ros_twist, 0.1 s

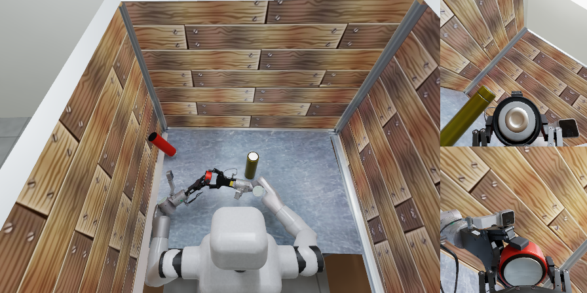R 413 109 242, 15 96 24, 66 -28 70, 68. L 412 123 238, 41 -83 38, -73 -6 68, 68. Camera -104 47 1302, 56 0 -83, -3 -100 -2

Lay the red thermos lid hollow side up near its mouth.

right_twist: {linear: {x: 0.000, y: 0.000, z: 0.000}, angular: {x: 0.00, y: 0.00, z: 0.00}}
right_gripper: {position: 0.045}
left_twist: {linear: {x: 0.000, y: 0.000, z: 0.000}, angular: {x: 0.00, y: 0.00, z: 0.00}}
left_gripper: {position: 0.042}
